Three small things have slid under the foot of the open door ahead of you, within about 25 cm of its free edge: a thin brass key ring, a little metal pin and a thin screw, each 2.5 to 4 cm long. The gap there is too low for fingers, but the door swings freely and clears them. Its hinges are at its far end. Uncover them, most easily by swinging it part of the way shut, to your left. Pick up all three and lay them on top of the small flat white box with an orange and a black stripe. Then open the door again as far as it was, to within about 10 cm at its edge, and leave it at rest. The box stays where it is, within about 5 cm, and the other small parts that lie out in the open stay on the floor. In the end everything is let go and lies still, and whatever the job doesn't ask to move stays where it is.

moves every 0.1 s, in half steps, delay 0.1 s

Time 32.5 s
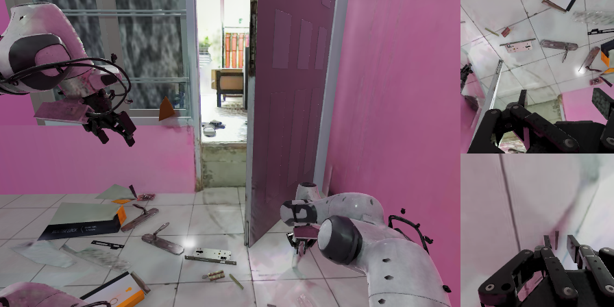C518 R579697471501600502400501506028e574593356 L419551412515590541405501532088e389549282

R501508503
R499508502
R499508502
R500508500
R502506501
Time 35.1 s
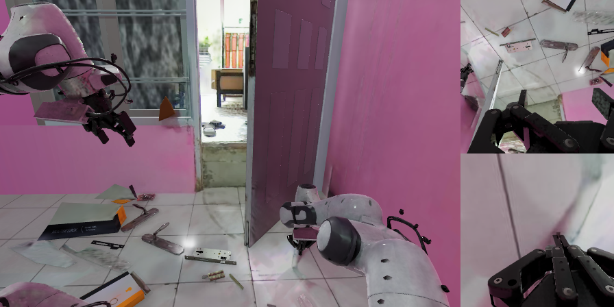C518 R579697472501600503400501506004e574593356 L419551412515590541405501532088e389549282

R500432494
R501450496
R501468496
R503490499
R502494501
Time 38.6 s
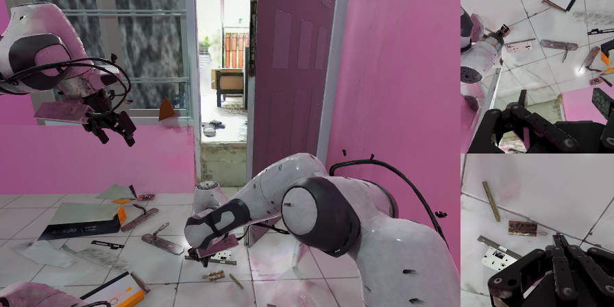C518 R470671426493599511412499453004e542556336 L419551412515590541405501532088e389549282

R368500488502484501496
R368504488502480501496
R368506488504476500496
R366514485504484500496
R366516485503492499496
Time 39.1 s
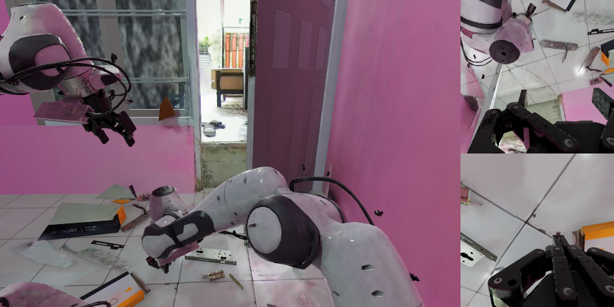C518 R435672420490599512422499438004e526567340 L419551412515590541405501532088e389549282

R371526491503494499496
R372534492502492501496
R403544495502494501496
R432544499503494499496
R470544506
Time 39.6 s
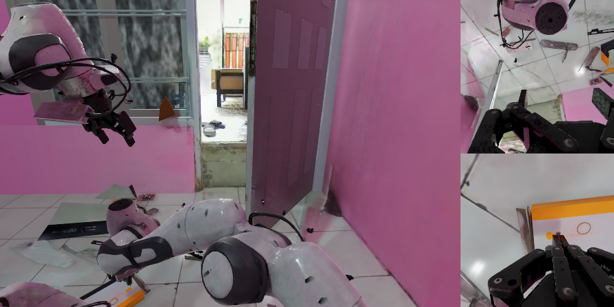C518 R405681415489599512427500432004e508587340 L419551412515590541405501532088e389549282

R490544505
R502540505
R500534506
R497522503
R497514503
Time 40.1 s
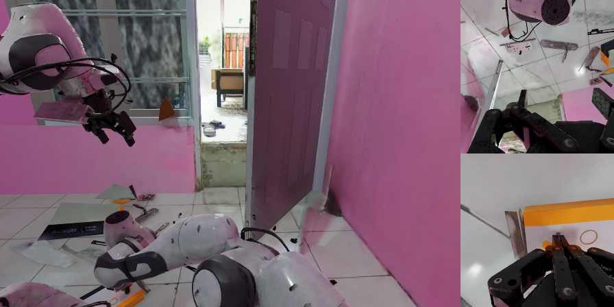C518 R403691416489599512427500431004e504595340 L419551412515590541405501532088e389549282

R497506503502500501516
R499502504502502501516
R501502503500502500515
R500502500500500500506
hold
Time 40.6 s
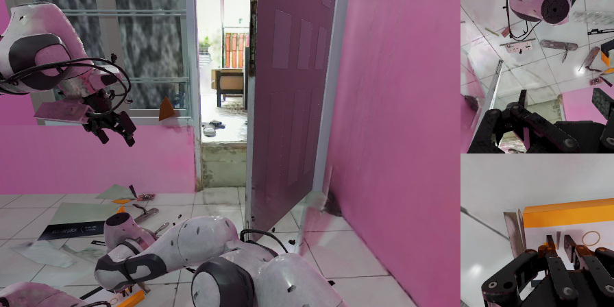C518 R402692416489599512427500432020e503596340 L419551412515590541405501532088e389549282

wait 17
R502486501
R502474501
R523450502
R542440503
R583436508
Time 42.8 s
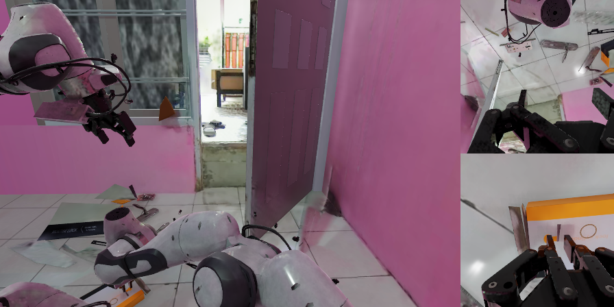C518 R404685417489598513427501432020e506591340 L419551412515590541405501532088e389549282

R605442512
R628466513502518501500
R632482512504538501500
R635496511506540500500
R636496514504534500500
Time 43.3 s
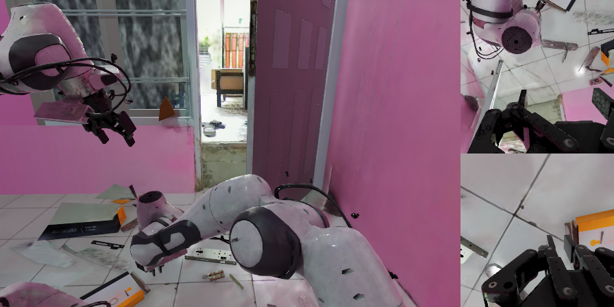C518 R433674422491598517416502446020e523568339 L419551412515590541405501532088e389549282

R639494517504532500500
R637496516504532501500
R636496514504532501505
R638496514504532501505
R637494516506534500500
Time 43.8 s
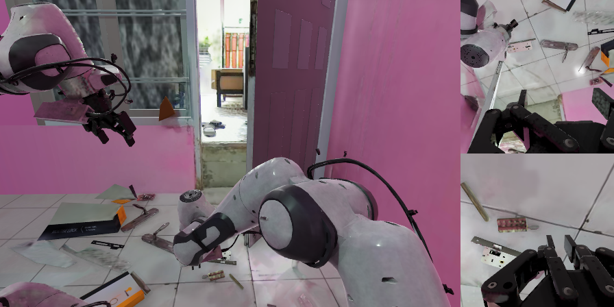C518 R469673428497597522404503473023e535554332 L419551412515590541405501532088e389549282

R635496516506534500500
R635496518504534500500
R636496520504534500500
R634496524504536500500
R634496526506540500500
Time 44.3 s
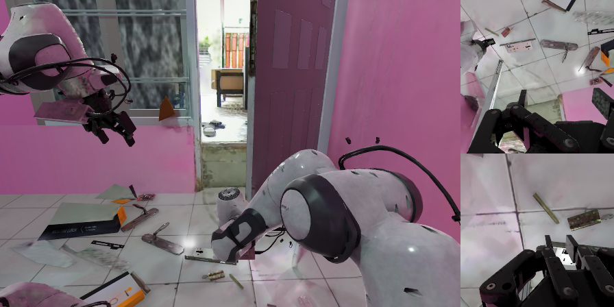C518 R505672434506596526400504506025e543548328 L419551412515590541405501532088e389549282

R632494536506538500500
R630496541506536500500
R625498554504532501500
R619500565502528501500
R609500578502528501500
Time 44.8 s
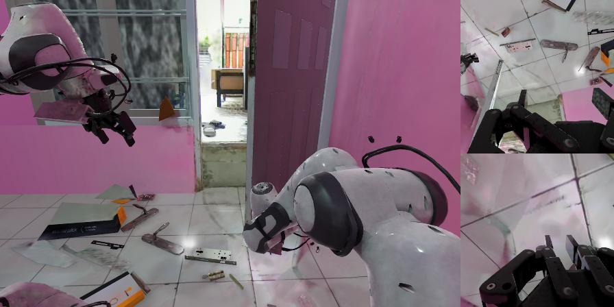C518 R539671446514595528407503538025e550550330 L419551412515590541405501532088e389549282

R604500585504530500500
R598508591504536500500
R599516594504540500500
R594530594502524501500
R591540593500508500500
